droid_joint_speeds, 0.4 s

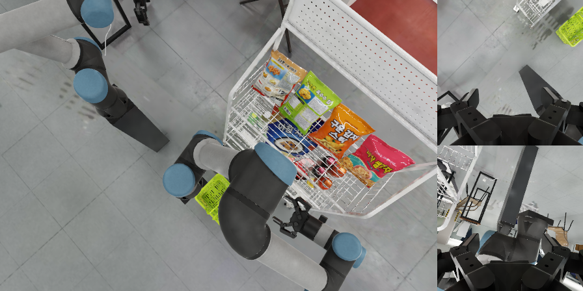R joints -259 -61 92 -57 -90 -19, 202 -584 1027, -19 88 -44, -90 -34 -29, 85. L joints -205 -117 114 -87 -89 17, 328 252 1214, 2 1 -100, -67 -74 -2, 85. Camera 80 -375 2031, 12 12 -99, 72 -69 0

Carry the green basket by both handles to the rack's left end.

[-0.04, 0.95, -0.49, -0.33, -0.19, -0.74, 0.00, 0.00, 0.00, 0.00, 0.00, 0.00, 0.00, 0.00]
